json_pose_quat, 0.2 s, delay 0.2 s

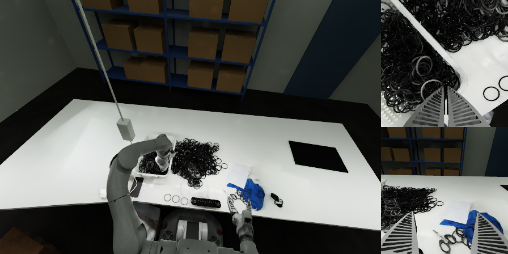R 355 -262 228, 93 -1 -37, -1 -100 1, 119. L 540 273 153, 9 13 -99, -67 -72 -16, 4. Camera -51 35 1280, 68 5 -73, 10 -99 3
{"right": {"position": [0.355, -0.262, 0.228], "rotation": [0.005, 0.828, -0.003, 0.561], "gripper": 0.119}, "left": {"position": [0.540, 0.273, 0.153], "rotation": [0.079, -0.927, 0.365, -0.016], "gripper": 0.004}}

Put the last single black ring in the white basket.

{"left": {"position": [0.552, 0.293, 0.144], "rotation": [0.081, -0.924, 0.372, -0.023], "gripper": 0.000}}
